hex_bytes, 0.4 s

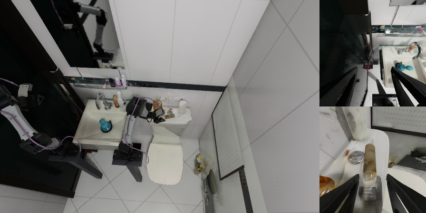R 29 1241 715, 82 55 14, 19 -3 -98, 57. L -768 808 607, 5 67 74, 100 0 -6, 72. Camera 1302, 0 83 56, 100 0 0

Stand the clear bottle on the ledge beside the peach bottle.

7FE7FB88780480B7ED5AC800800800800800800347
